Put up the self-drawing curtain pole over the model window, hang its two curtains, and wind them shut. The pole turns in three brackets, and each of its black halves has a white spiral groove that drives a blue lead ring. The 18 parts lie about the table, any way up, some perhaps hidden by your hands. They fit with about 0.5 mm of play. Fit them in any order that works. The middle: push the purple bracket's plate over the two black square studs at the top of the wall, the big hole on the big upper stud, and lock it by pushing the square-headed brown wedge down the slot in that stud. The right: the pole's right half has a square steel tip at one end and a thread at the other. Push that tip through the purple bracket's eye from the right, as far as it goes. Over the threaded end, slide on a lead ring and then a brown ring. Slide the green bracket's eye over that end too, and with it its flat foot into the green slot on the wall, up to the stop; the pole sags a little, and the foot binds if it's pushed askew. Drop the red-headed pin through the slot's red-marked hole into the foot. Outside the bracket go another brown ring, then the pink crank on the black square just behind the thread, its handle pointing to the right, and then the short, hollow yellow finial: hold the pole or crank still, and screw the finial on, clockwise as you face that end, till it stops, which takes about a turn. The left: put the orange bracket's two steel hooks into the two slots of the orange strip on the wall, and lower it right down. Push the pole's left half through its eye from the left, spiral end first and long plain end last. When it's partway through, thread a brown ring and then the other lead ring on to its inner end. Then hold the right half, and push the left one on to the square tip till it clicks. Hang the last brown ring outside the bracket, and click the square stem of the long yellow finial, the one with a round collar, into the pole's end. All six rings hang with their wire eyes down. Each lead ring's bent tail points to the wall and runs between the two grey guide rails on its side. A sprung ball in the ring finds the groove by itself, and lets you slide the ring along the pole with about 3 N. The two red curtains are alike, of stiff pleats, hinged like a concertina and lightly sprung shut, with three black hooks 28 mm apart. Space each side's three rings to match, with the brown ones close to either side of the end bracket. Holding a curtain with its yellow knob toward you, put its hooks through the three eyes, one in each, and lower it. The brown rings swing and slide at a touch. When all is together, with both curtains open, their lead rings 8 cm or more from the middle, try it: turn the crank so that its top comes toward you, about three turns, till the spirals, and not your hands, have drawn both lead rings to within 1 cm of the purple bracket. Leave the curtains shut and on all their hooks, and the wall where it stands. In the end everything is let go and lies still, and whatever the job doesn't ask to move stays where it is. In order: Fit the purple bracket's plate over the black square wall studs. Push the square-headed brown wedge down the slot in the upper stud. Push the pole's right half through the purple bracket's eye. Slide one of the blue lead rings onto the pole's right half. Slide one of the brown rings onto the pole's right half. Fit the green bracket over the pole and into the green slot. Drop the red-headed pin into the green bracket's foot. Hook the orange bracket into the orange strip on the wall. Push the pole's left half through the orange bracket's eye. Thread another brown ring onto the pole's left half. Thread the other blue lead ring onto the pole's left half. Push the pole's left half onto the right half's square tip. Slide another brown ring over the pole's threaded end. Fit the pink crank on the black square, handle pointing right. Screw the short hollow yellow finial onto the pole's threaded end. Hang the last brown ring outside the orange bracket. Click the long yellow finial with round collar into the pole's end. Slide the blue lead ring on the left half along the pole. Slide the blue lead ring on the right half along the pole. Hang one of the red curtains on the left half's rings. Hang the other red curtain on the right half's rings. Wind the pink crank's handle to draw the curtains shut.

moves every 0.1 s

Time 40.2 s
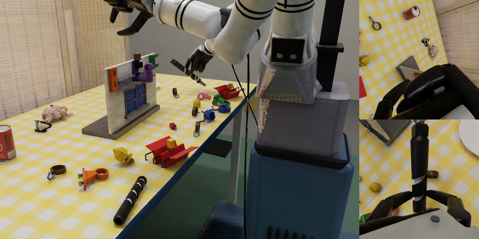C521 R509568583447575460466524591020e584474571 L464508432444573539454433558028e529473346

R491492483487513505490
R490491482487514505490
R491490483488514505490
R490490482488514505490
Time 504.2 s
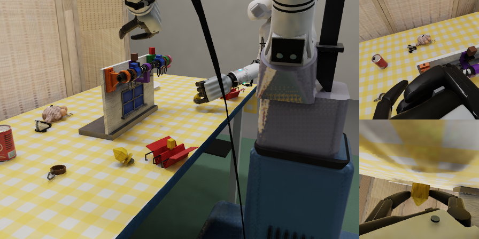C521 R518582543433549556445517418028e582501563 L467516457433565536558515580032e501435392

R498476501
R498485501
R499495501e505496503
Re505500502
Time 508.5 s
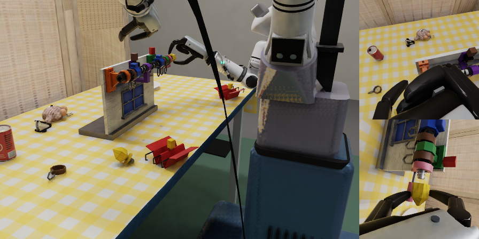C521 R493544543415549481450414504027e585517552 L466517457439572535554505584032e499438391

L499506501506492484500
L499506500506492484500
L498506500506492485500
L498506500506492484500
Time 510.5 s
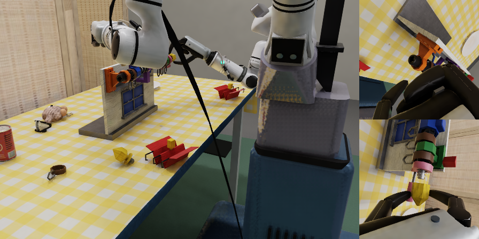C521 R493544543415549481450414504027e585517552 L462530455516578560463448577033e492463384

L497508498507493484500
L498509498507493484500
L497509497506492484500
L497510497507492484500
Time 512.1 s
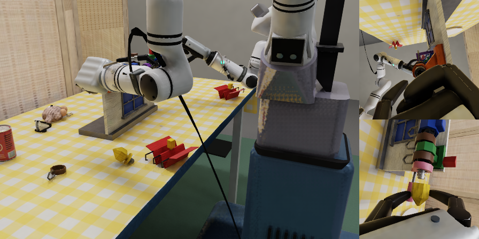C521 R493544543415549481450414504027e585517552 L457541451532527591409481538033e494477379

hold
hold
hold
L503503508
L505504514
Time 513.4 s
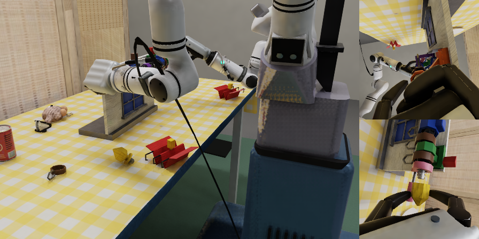C521 R493544543415549481450414504027e585517552 L460544459532526591409482537033e493480382

L501501505500500500491
L501501504500500500491
L501500503500501500482
L501500501500501500484
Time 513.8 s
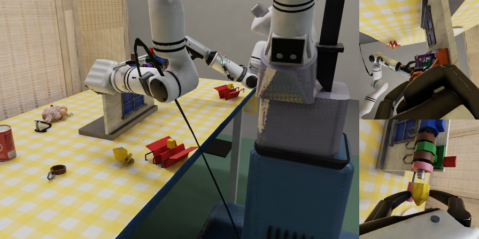C521 R493544543415549481450414504027e585517552 L460544461532526591409482537022e493480383

L502501501500500500487
L501500500500500500492
L501500500500500500492
L501500500500501500492
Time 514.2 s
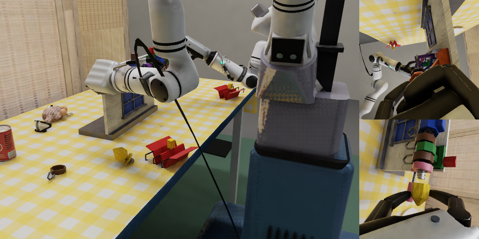C521 R493544543415549481450414504027e585517552 L460544461532526591409482537022e493480383

hold
hold
hold
hold
L501500500497500493490
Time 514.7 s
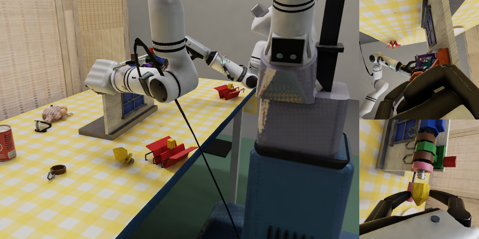C521 R493544543415549481450414504027e585517551 L460544461533526591409484537022e493479383

R500501499500499500490 L501501500494500486490
L501500500493500484490
L501500500493500485490
L501500500493501485490
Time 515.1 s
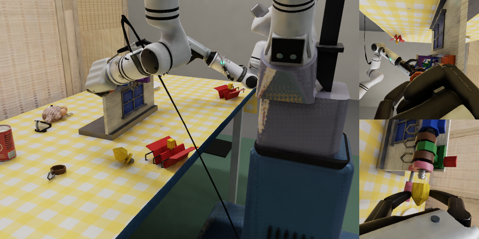C521 R493544543415549480450414504027e585517551 L460544461538526589408508537022e492466385

L501500500493501484490
R500499499 L501500500493501485490
R499499499 L501500500493501485490e505475503
L501500500492501485490e506478502
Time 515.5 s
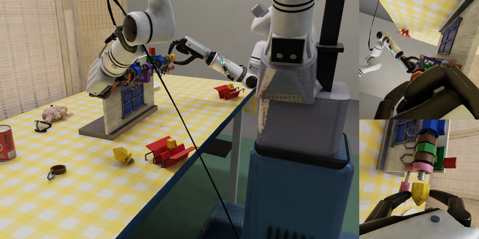C521 R493544542415549480450414504027e585517551 L460544461544523587413533535022e493454388

R500500500 L501501500492501485490
L501501500492501486490
L501501500492502487490
R500500500 L501501500493503486490
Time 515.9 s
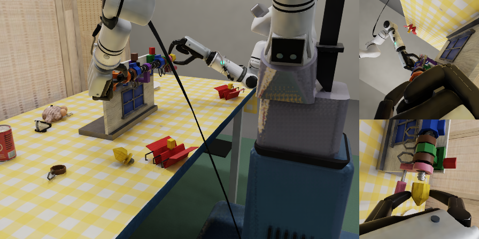C521 R493544542415549480450414504027e584517551 L460544461548519586424557530022e494448393

L501501500493504487490
L501501501492504488490
R499500499 L502501501492503487490
L502501501493503486490
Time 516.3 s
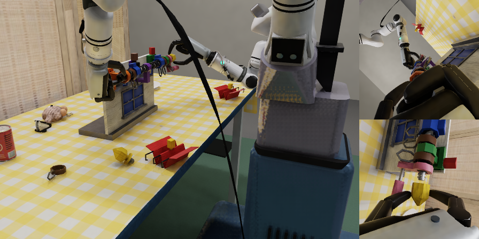C521 R493544542415549480450414504027e584517551 L460544461552516584438575524022e493446407

L502502501493504486490
L502502501496503492490
L503502501499503499490
L502501501
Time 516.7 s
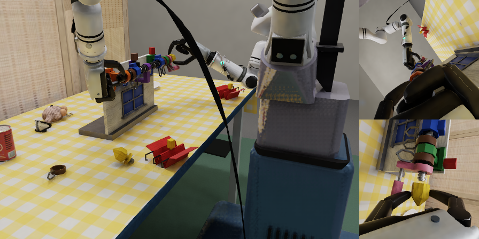C521 R493544542415549480450414504027e584517551 L460544461556515581446581522022e492449413

L502501501
L502501501
L502501501
L502501501
L502501501
L502501501
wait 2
R500500499
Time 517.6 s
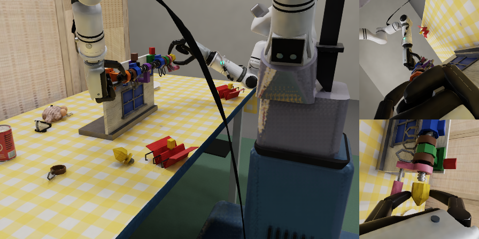C521 R493544542415549480450414504027e584517551 L460544461556515581446581522022e492449413

R499500498
R499500497
R499500497
R499499497498500497490
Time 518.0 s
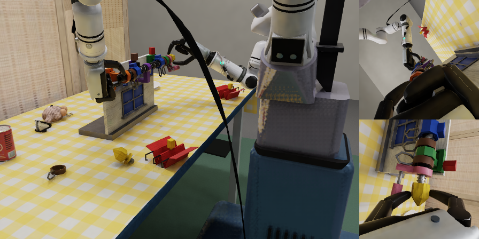C521 R493544540415549480449414504027e584517551 L460544461556515581446581522022e492449413

R499499497497500495490
R501499499499499498490
R502501499501499501490
R501501499502500505490
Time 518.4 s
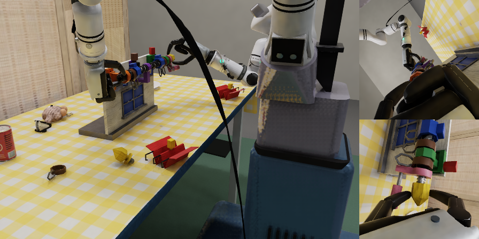C521 R492544540416550479448415505027e584516552 L460544461556515581446581522022e492449413

R499501499503500508490
R499499499503500506490
R499498499502500502490
R500499499499500498490
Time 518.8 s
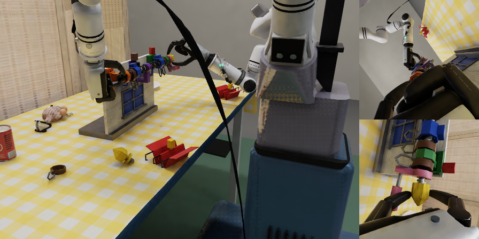C521 R492544540413546481453412503027e583519548 L460544461556515581446581522022e492449413

R501499499498500494490
R501500499497499493490
R501500499497499494490
R501501499499499497490
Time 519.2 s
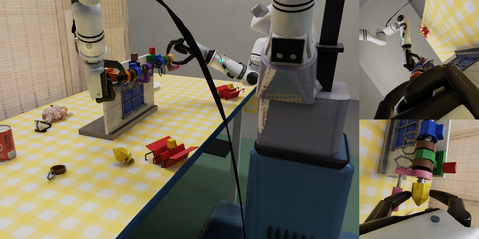C521 R492544540417552479446416506027e584515554 L460544461556515581446581522022e492449413

hold
hold
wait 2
R501500499499500498490 L501500500503500506490
R501500499498500495490 L501500500505500513490
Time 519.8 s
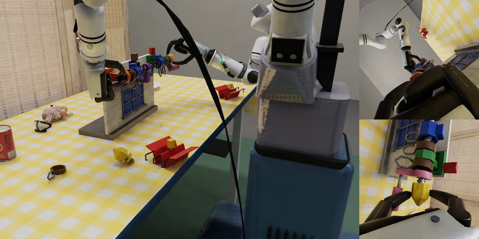C521 R492544540418554479444418507027e585513555 L460544461557517581440576526022e493448410

R500500499496499491490 L500500500506498515490
R500500499495499488490 L500500500507497515490
R500500499495500487490 L500500500507497514490
R500500499495500487490 L500500500507497513490
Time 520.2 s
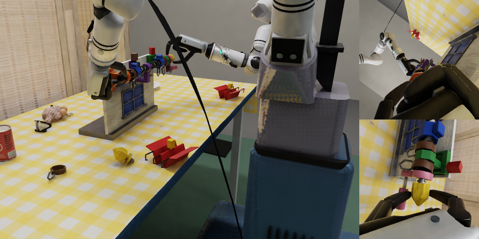C521 R492544539428565475431429512027e586504562 L460544461553524582424556533022e494447395

R499500499494499487490 L500500500508497513490
R499500499494499487490 L500500500508496512490
R499499499495500487490 L500500500509496512490e500518484
R500499499495500487490e504475510 L500500500509497513490
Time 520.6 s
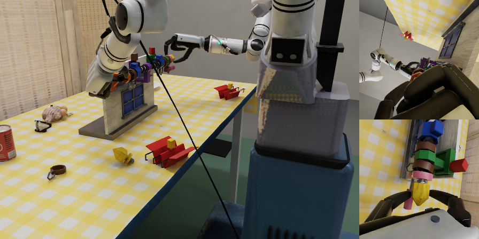C521 R492544539442575469419444517027e586493568 L460544461546527585413533537022e495455383

R500499499495500487490e503474509 L500500500508498514490
R500499499495500488490 L501500500508498513490
R499499499494500488490 L501500500508499514490
R499499500495500487490 L500500500508499515490
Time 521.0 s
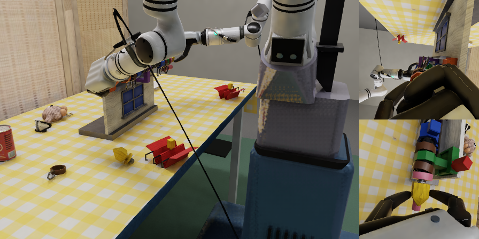C521 R492545539456582463410461520027e585482571 L460544461539528588408509538022e494466380

R499499500495499487490 L500500500508499515490
R500499499495499487490 L501500500508500515490e507538487
R500499499495500487490 L501500500508500515490e509538489
R499499500495500487490 L500500500507500516490
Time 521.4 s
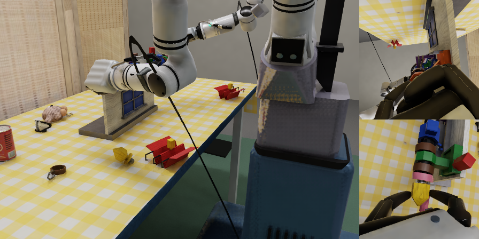C521 R492545539473586456404481522027e582468571 L460544461533527591409483538022e497481376

R499499500495500487490 L500500500507500516490
R500499500495500488490 L501500500508500516490
R500499500495500488490e493471492 L501500500508500516490
R500499500495500487490 L501500500507500516490
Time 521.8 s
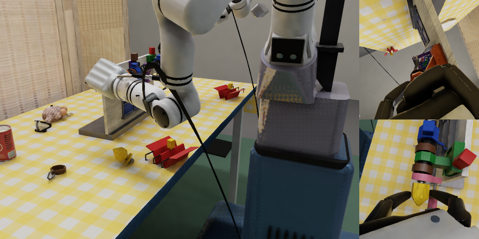C521 R492544539488586450403500523027e577455568 L460544461526525593416459535022e501496378

R500499500495500487490 L501499500507500516490
R500499500495500487490 L501499500507500516490
R500499500495500487490 L501499500507500517490
R500499500495500487490 L501499500507500517490
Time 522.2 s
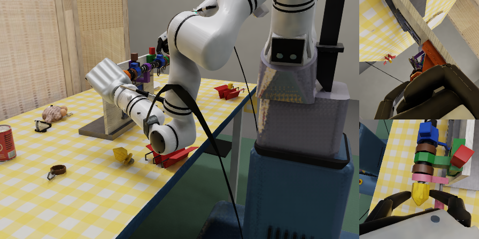C521 R492544538504582444404520522027e573445562 L460544461521521595428437530022e506510384

R500499501497500493490e488484486 L501499500505500510490
R501499503 L501500500502500503490
R502500503
R500500502
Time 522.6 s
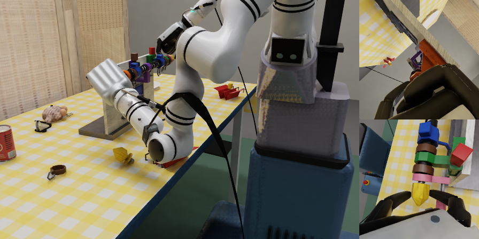C521 R492544539508581442405524521027e570442560 L460544461519520596432432528022e510515388

hold
hold
hold
hold
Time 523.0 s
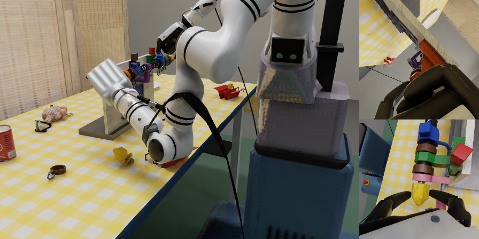C521 R492544539508581442405524521027e570442560 L460544461520519596432432528022e510515388

hold
R500500501500501500514
R500500500500501500507
R499499501500500500509
R499498501500500500506
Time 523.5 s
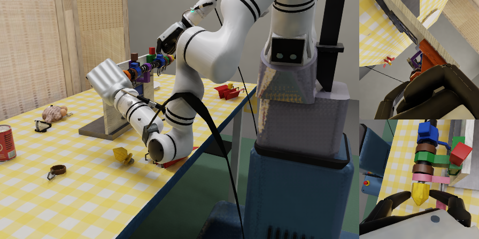C521 R492544539508581442405524521028e570442560 L460544461520519596432432528022e510515388

R500498501503500507500e502501502
R500498501506500514500e505510508
R502499500508499516512
R501498498506500516512
